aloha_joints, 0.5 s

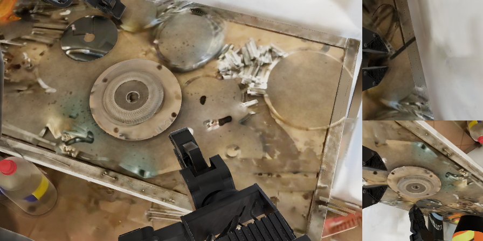R joints -8 -75 69 -152 59 37 23, 285 -77 98, 61 53 -59, 44 39 81, 23. L joints -45 26 -31 -81 83 76 47, 553 167 17, 37 -9 -92, -24 -97 0, 24. Camera 66 -184 700, 38 18 -91, 32 -94 -5
[-0.784, 0.455, -0.546, -1.407, 1.445, 1.334, 0.815, 0.23, -0.141, -1.304, 1.210, -2.649, 1.026, 0.638, 0.404, 0.23]

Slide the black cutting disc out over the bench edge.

[-0.766, 0.443, -0.516, -1.416, 1.416, 1.354, 0.809, 0.22, -0.141, -1.304, 1.210, -2.649, 1.026, 0.638, 0.404, 0.24]
